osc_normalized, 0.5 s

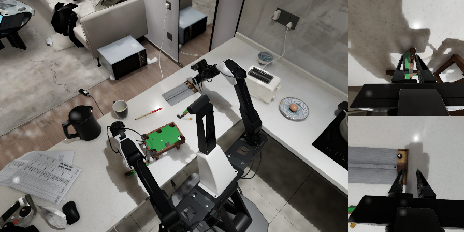R 484 -412 63, 57 -13 -81, -19 -98 3, 28. L 403 243 18, -11 2 -99, -18 -98 0, 24. Camera -158 469 1154, 41 -42 -81, -72 -69 0

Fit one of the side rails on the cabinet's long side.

[-0.009, 0.198, 0.104, -0.021, -0.031, 0.114, 0.44, 0.006, -0.009, 0.180, 0.004, -0.011, 0.005, 1.00]
